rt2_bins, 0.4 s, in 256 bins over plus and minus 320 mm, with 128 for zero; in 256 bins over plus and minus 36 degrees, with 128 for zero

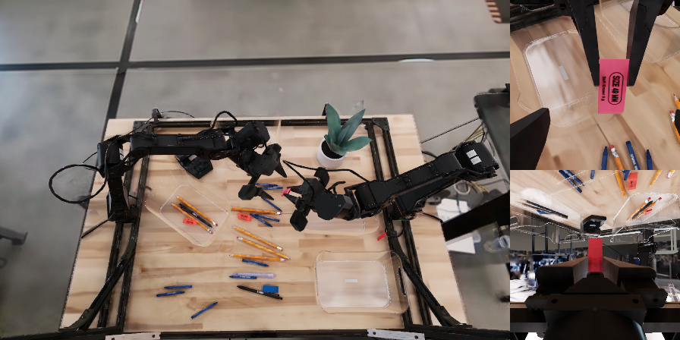R 11 -81 187, 44 77 -46, -86 51 1, 19. L 33 -46 185, -39 -70 -60, -87 49 1, 79. Camera -307 7 1033, 42 1 -91, -1 -100 -2

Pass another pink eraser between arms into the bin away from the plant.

0 128 128 128 128 128 128 255 114 138 129 142 128 139 1
